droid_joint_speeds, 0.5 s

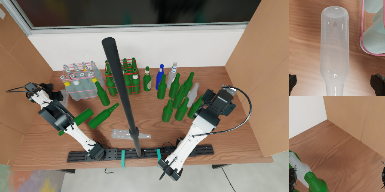R joints -45 43 73 -53 -2 0, 168 -410 405, 67 -64 -38, -69 -72 0, 91. L joints 48 121 102 -45 19 33, 379 596 145, 53 10 -84, 19 -98 0, 90. Camera -200 -23 1008, 55 -1 -84, -4 -100 -1

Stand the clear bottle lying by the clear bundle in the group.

[0.00, 0.00, 0.00, 0.00, 0.00, 0.00, 0.02, -0.02, 0.11, -0.30, 0.36, -0.01, -0.01, 0.02]
